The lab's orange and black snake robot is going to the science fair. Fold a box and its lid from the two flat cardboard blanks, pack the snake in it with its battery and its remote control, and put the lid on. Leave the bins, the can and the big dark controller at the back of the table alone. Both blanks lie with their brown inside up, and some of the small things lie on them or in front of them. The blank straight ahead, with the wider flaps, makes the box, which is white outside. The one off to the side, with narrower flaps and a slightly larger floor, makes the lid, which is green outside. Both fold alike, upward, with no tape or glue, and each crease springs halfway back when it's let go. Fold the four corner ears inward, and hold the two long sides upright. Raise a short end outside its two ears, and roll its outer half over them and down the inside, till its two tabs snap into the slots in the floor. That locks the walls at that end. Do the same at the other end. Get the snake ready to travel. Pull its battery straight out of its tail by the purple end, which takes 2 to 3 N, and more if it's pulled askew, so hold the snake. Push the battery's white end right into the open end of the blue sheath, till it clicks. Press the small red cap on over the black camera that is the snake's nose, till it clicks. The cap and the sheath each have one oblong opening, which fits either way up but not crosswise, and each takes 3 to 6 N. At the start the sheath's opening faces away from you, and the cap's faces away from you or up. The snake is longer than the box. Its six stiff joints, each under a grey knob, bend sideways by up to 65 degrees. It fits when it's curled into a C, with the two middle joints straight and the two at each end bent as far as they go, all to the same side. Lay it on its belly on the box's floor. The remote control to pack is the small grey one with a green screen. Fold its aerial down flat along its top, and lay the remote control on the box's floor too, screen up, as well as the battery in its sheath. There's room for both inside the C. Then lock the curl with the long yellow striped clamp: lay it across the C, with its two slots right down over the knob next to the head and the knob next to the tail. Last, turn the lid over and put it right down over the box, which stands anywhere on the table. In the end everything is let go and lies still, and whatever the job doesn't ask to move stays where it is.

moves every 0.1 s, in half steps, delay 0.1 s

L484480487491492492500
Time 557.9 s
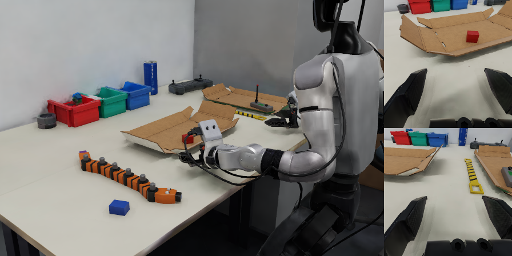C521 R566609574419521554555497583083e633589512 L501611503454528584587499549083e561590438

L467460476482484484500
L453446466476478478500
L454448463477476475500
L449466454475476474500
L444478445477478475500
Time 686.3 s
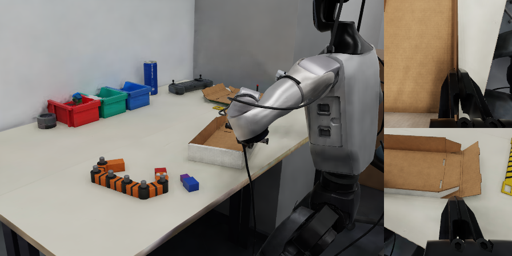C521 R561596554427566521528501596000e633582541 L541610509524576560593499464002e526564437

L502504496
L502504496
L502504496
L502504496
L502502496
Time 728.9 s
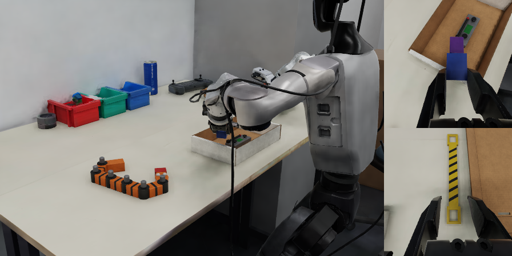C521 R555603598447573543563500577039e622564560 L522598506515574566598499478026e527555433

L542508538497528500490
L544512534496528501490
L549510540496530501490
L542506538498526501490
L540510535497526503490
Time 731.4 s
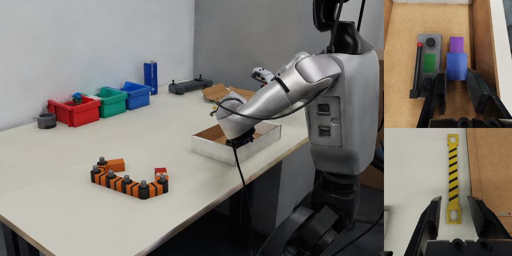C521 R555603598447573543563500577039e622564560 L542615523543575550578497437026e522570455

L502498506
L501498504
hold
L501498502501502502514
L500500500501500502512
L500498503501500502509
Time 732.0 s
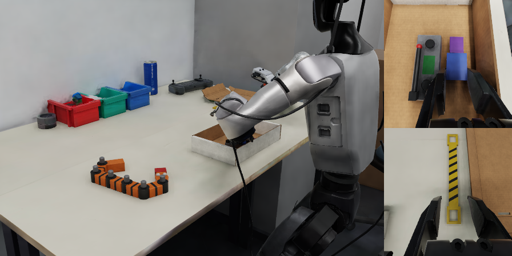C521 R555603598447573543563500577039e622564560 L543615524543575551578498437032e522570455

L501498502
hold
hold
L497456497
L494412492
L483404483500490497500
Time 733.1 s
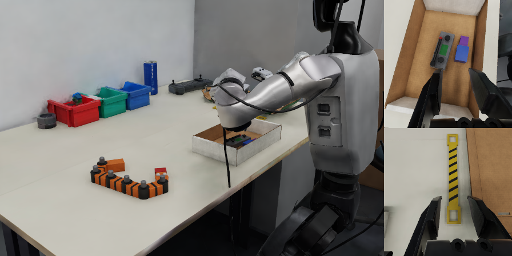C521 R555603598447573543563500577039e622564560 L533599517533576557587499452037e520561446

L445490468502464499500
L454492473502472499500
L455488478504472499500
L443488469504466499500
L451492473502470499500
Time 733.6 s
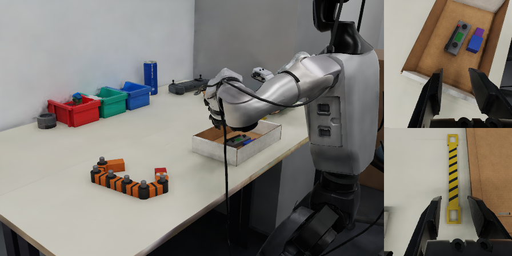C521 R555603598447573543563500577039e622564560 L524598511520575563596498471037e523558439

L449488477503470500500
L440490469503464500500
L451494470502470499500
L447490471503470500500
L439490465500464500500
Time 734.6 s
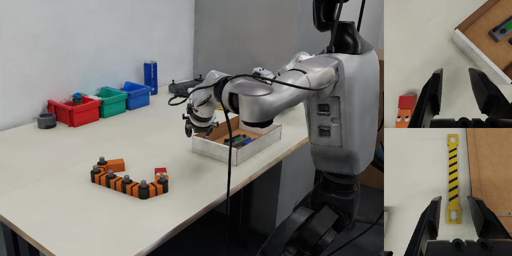C521 R555603598447573543563500577039e622564560 L503597497491576565599498516037e529552430

L437498453497464500500
L448502457496468498500
L446502454496468498505
L441502448496464498505
L447502453496468498500
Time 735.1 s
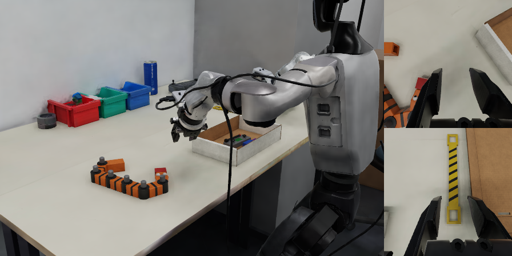C521 R555603598447573543563500577039e622564560 L492597490478577560593497537040e530552429

L448504450496468498500
L444508445495464497500
L450504453496468498500
L450506450497468497505
L446510441496464495505
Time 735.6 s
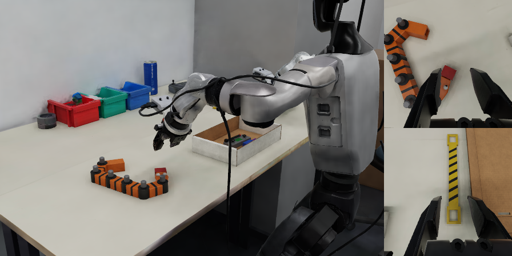C521 R555603598447573543563500577039e622564560 L481598481466579552582498557042e530552429

L452508449495468497500
L452510446495468497500
L455510446495470497500
L452508443493470498500
L470508458493478498500
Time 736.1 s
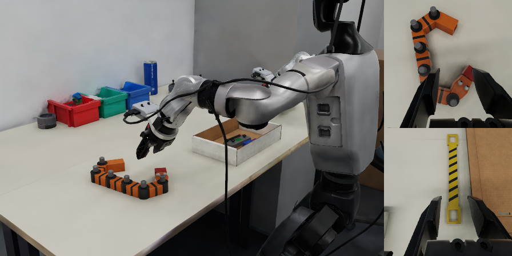C521 R555603598447573544563500577039e622564560 L471600473458580543568496573046e528554431

L476508462493482498506
L476506465493482498506
L473504465494482500500
L479506466496484498500
L484506469496488498500
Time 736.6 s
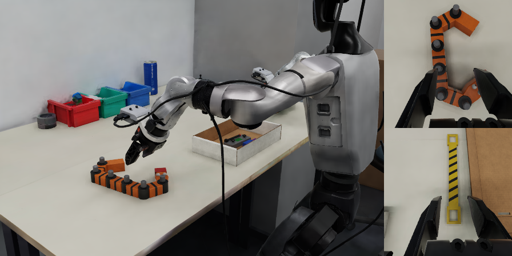C521 R555603598447573544563500577039e622564560 L465601468454581536559498581051e526555434

L485504473496488498500
L485502476496488498500
L487502475496488498500
L488504473496490498500
L493504480496494498500
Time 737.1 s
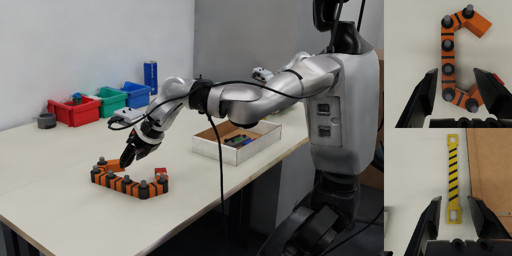C521 R555603598447573544563500577039e622564560 L462601465452582532553498585051e525555436

L496502485
L497500487
L498500488
L498500488
L498500488
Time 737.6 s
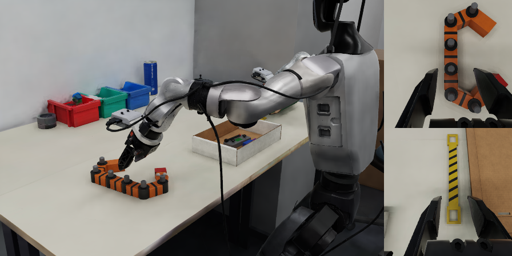C521 R555603598447573544563500577039e622564560 L462601464453583531552498585051e524555436

L498500491
L499500493
L500500494
L500500497
hold
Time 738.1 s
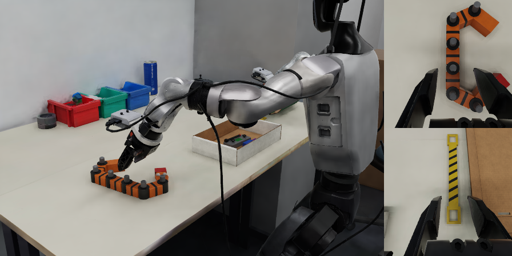C521 R555603598447573544563500577039e622564560 L462602463452583530551499586051e524555437

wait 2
L488522507
L478544514
L469560516
L466564510
L473558505
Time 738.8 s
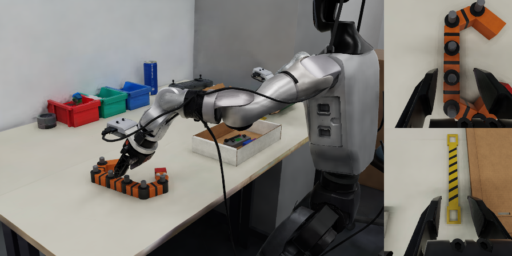C521 R555603598447573544563500577039e622564560 L458609466453582531551497586051e522559442

L482550497
L492530494
L496514498
L498502501497502503460
L501502507498502501460
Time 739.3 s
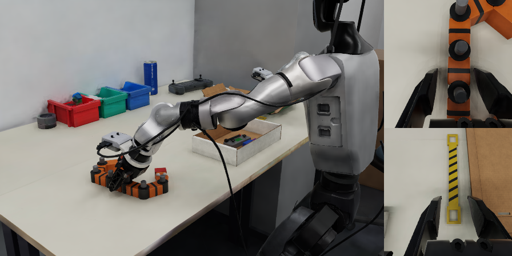C521 R555603598447573544563500577039e622564560 L455616466452583529550499587044e520562449

L501500510500502500463
L501502504500502500473
L501502504500502500473
L501500504500502500473
hold
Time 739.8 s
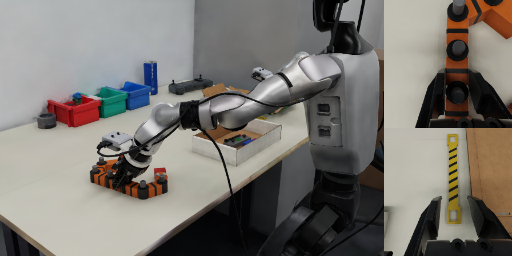C521 R555603598447573544563500577039e622564560 L455616466452583529551499586028e520561449

hold
L500456503
L501412502
L509396514501508502490
L514402532505514503490
L532436554506528500490
L546460564506536500490
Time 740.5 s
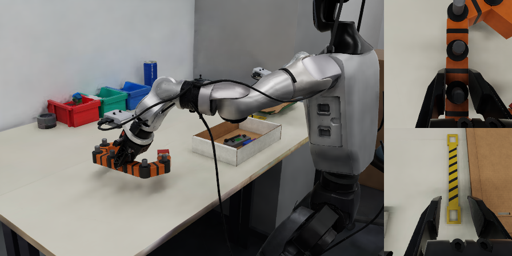C521 R555603598447573544563500577039e622564560 L458602468454584530555501583028e520555444

L551474570507544502490
L552476571507544502490
L550474573507544505490
L550474573507544505490
L552478568505544503490
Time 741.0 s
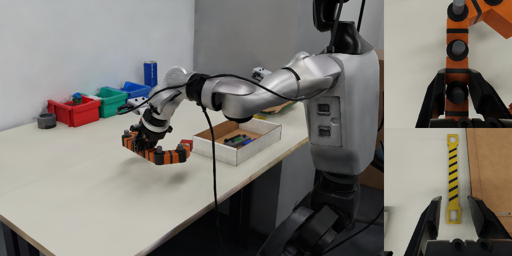C521 R555603598447573544563500577039e622564560 L471599481468584543579499561028e522553440

L552478568505546503490
L549476568505544506490
L547474568506544508490
L526476546505528506490
L529480547505528506490
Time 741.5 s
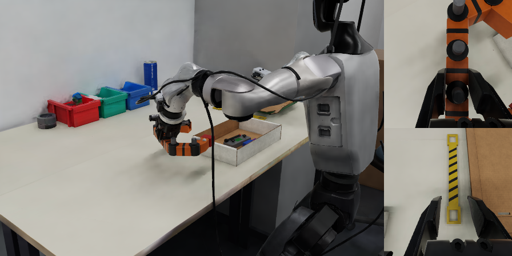C521 R555603598447573544563500577039e622564560 L484598494485584552595497532028e522553440

L535482554505532506490
L530482548507528505490
L530484551507530505490
L535486554504532505490
L532486551505528506490
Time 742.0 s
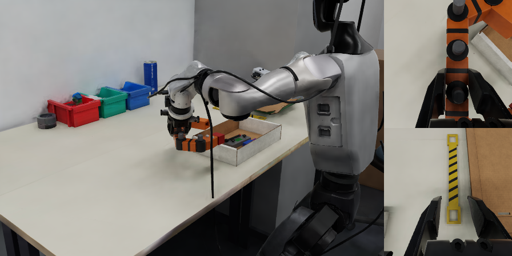C521 R555603598447573544563500577039e622564560 L493598503497584554599497511028e520554443

L534488550504528505490
L536490556504530505490
L535488554505528503490
L534492553507528505490
L538492557507530505490
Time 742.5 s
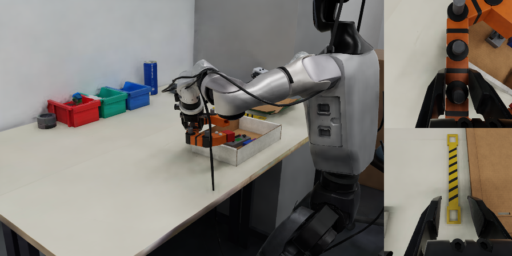C521 R555603598447573544563500577039e622564560 L503599513510584554599496488028e518555449

L538488557507528505490
L535492554505528503490
L538494557505530503490
L536492556505528503490
L535492557507528505490
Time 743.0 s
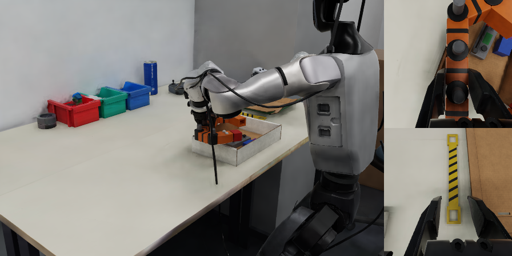C521 R555603598447573544563500577039e622564560 L513600523523583551594496465028e517557458

L533492555505526503490
L536490556507528502490
L518488537505516503490
L511488532505512503490
L513486534505512503490
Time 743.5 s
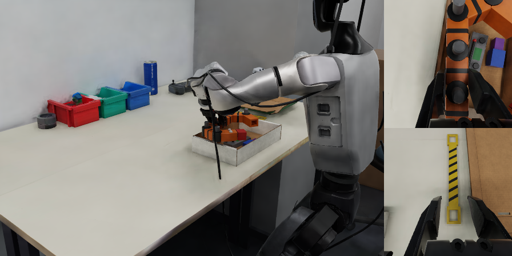C521 R555603598447573544563500577039e622564560 L521602531531583545586496450028e517559467

L517484536508514504490
L513484531508512504490
L510484528507510502490
L509482529507510502490
L506484526507508502490
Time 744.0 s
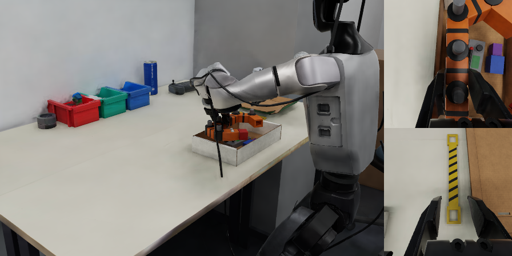C521 R555603598447573544563500577039e622564560 L525603535535583543582496442028e518559471

L506484526507508502490
L509482526507508502490
L505480522507506502490
L501480517507504502490
L497480515507502502490
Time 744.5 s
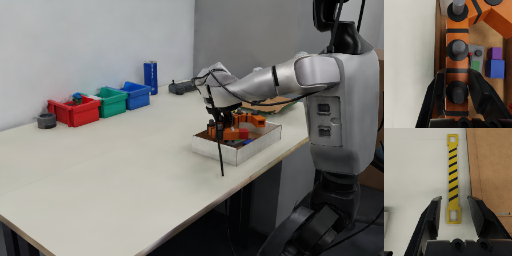C521 R555603598447573544563500577039e622564560 L527603537537584541579496439028e518559474

L497480515507502502490
L500480516507502502490
L500480516508502501490
L500484513506500500490
L499488508
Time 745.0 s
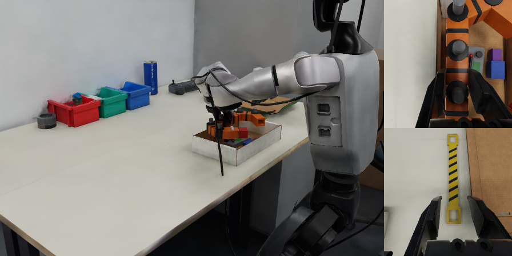C521 R555603598447573544563500577039e622564560 L527602538537583542578497438028e518559474

L498494504
hold
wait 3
L502512496
L502524493500498500490
R500500500500500500495 L503540495
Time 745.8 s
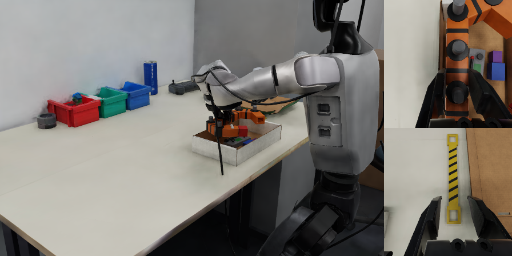C521 R555603598447573544563500577039e622564560 L526602539536583543579498438028e518559475

R500500500500500500495 L503548495
L503554497
L500556497
R491520508 L502550496
R483542517 L502544493
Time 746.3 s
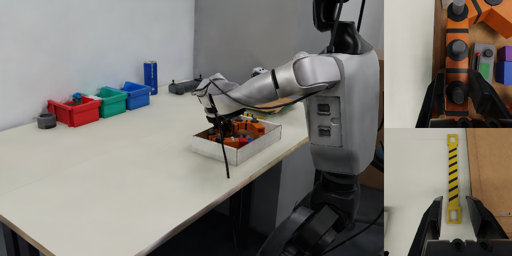C521 R555604598447573543563500578035e621565560 L527611539536582544579498439028e520564474

R481558524500504500500 L503530495
R482560525 L505516496
R488552520 L505508496500502500514
R493544516 L503508495500502500508
R496526508 L503478495500502500506
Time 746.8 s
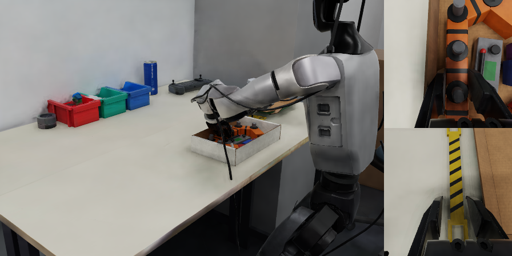C521 R551615602447573543565502576035e616569559 L527615539536582544579499439032e520565474

R497514503 L500450494
R503512495 L503438495
R505512493 L507436484499496496500
R505512493 L504436471499494493500
R505514493 L505454475500494494500
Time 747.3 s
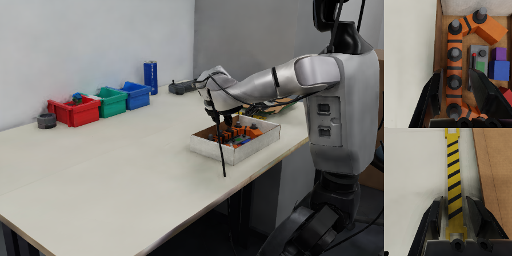C521 R550615603446571544565502576035e614570559 L526603537534582545580501439036e518561471

R505512493 L505476459502492493500
R505512493 L498494436506486492500
R503510495 L493496420508482491500
R503510495 L506494451508492494500
R503510495499500496465 L504492455508492494500
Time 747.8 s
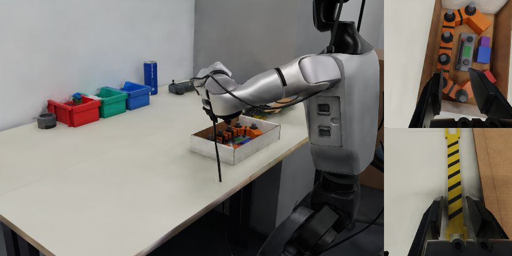C521 R550615603446571545564501576035e614570559 L524598525532580551585500448036e517558457

R503510495497500497465 L500498440508488494500
R509510498499500496479 L493500420508482491500
R509510498499500496481 L503494451509490492500
R509510498499500496481 L500490453510490494493
R509510498499500496481 L497494440510486494493
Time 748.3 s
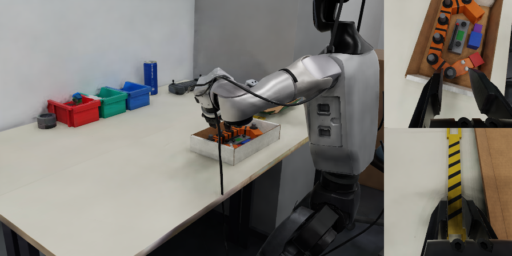C521 R549615603445571544564501577019e614570559 L522597513529576559590499456034e522556442

R509510498 L491498421509482492500
R509510498 L500488456513490494500
R509492498 L503486487510496497500
R509474498 L504492502506500498500
R506446495 L503504495
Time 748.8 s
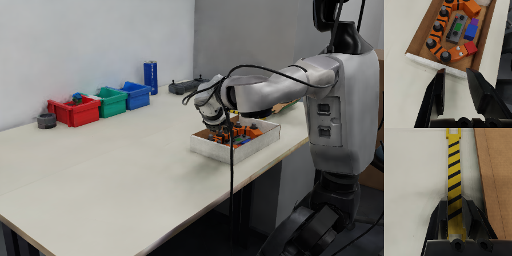C521 R550615603448573545564499577019e614569559 L521596502526571565593500464029e528549431

R495420494 L502508493
R485402497502496509490 L501508492
R476412481501484510490 L501510492496496495500
R478428464499472508490 L501508492
R473448447499462508490 L500506494
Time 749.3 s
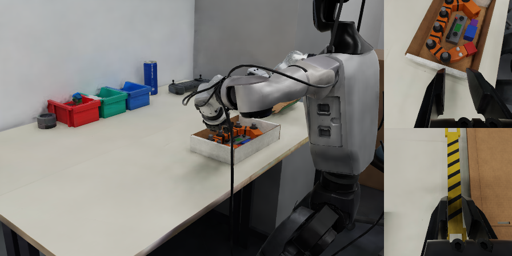C521 R552603599448576540559498581019e617563562 L521596502526571566593499464029e528549431

R471460438501456510490 L500504497
R470468434501452510490
R476474437504452507490
R474474438504452507490
R476476437504452507490
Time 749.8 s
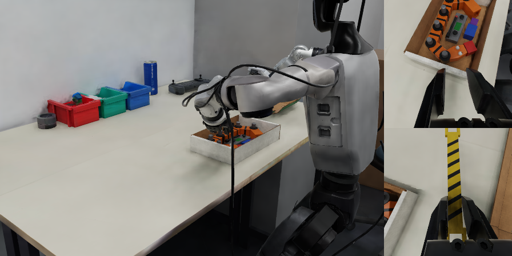C521 R549599586437575520531501595019e620559562 L521596502526571565594498465029e528549431

R477478436502452509490
R476476437502450509490
R476478437502450509490
R476482437504452507490
R479484437504452507490
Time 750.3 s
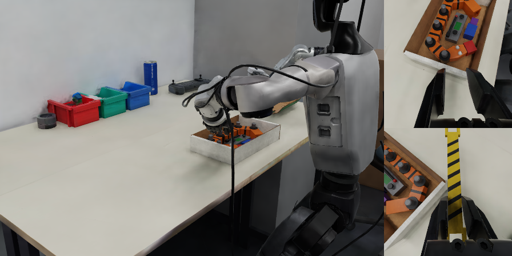C521 R546598571434575495496503600019e621557562 L521597502526571565594498465029e528549431

R477486436504450507490
R477490433501450507490
R479494431501450507490
R480496433501450507490
R480496433501450507490
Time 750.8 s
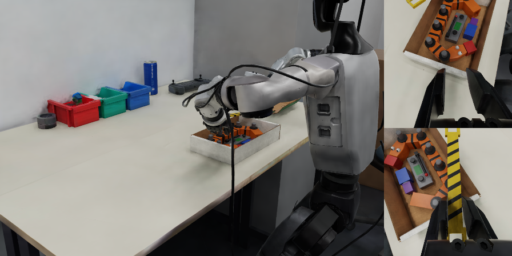C521 R544599556439574471461504592019e617558563 L521597502526571565594498465029e528549431

R483496439501454507490
R484498450502460506490
R487496459502466506490
R488492476502478506490
R490490482501484507490
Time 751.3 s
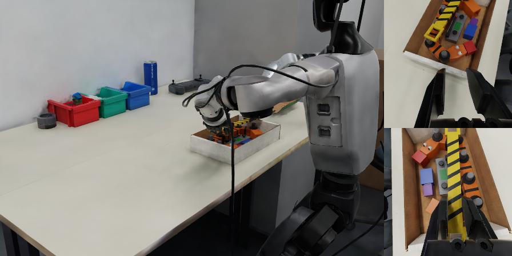C521 R542601544450573454436504576019e612560563 L521597502526571565594498465029e528549431

R489488481501484507490
R488488479501482507490
R489488481501484507490
R487490482500486506490
R487488482500486506490
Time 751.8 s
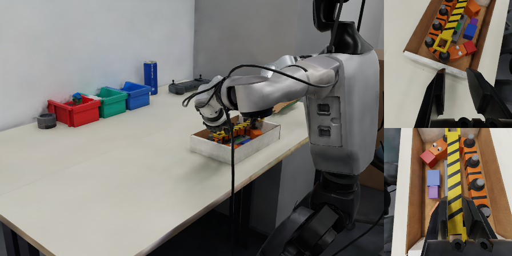C521 R542602539455573448428504569019e609561563 L521597502526571565594498465029e528549431

R487488482501484507490
R491488489501488507490
R491486492501494507490
R490484498501496507490
R490484498498496507490
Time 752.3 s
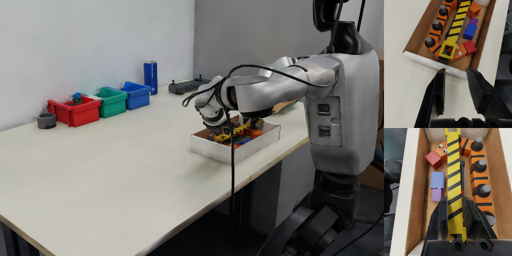C521 R542603537458573446424504565019e608561563 L521597502526571565594498465029e528549431

R492484496498496507490
R490484498501498507490
R492486496500498506490
R493490498
R497494500
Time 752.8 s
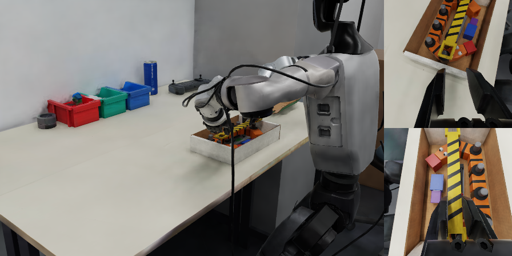C521 R541601537457572446423502564019e608561563 L521597502526571565594498465029e528549431

hold
hold
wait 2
R495506507
R489510512
R491510511
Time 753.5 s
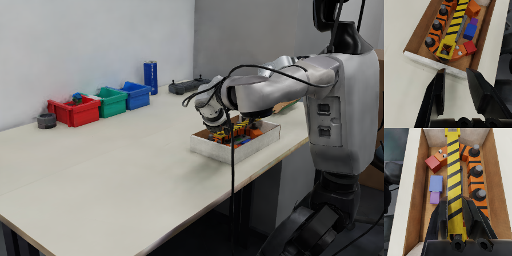C521 R539601538456571445423502564019e607561563 L521597502526571565594498465029e528549431

R498508507
R501514502
R502524499
R502530499
R504534499
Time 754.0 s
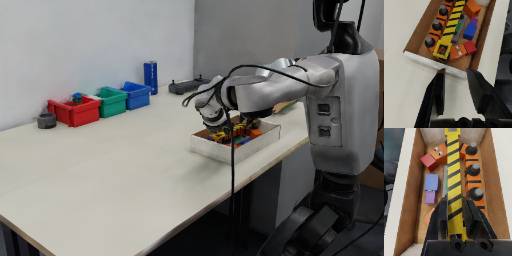C521 R539603539456571445423502564019e606563563 L521597502526571565594498465029e528549431

R503532500
R503534500
R503524500
R503514500
R504510499502498499515
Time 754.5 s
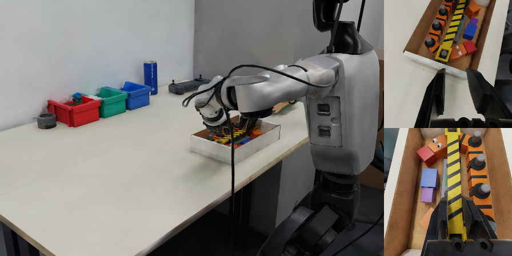C521 R539608539456571445423502563019e606565562 L521597502526571565594498465029e528549431

R504510499500500497515
R504510499500500497512
R505508496
R503506497
R502504499
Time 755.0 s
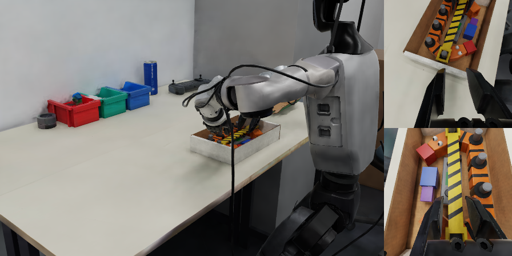C521 R539608539457572445423502563033e606565562 L521597502526571565594498465029e528549431

hold
R500472500
R501442502
R504432507500508503500
R506440516497518505500
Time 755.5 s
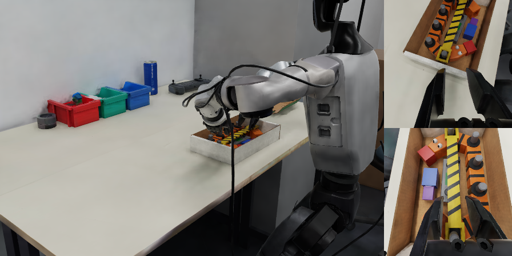C521 R540604540457573447423502564033e607563563 L521597502526571565594498465029e528549431

R510462531497532505500
R512476539495540507500
R513484544495544507500
R513482547496544508500
R513482549498546510500 L523504512498510501500
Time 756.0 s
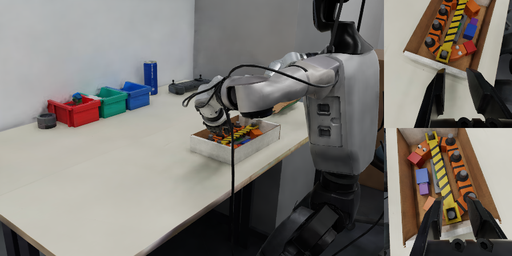C521 R543599548443571460443501582033e616559563 L521597502526571565594498465029e528549431

R513480549498546510500 L547508525497518503500
R511480548498546510500 L562510534495524504500
R513480549499546508500 L563514531494524505500
R514482551499546508500 L563516528494524505500
R513482549499544508500 L560516528494522505500
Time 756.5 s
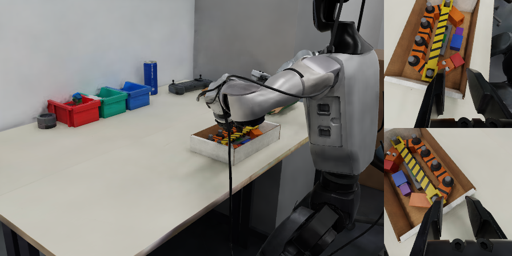C521 R547598561428568486480500598033e625556561 L534598509536572560587498450029e524555436

R507484533498528507500 L540512516495514504500
R504482530498524507505 L532512513494512505500
R506486529500524506505 L530510514495512504500
R510490531500526506500 L532508520498514504500
R505488525500520506500 L526508512498510504500
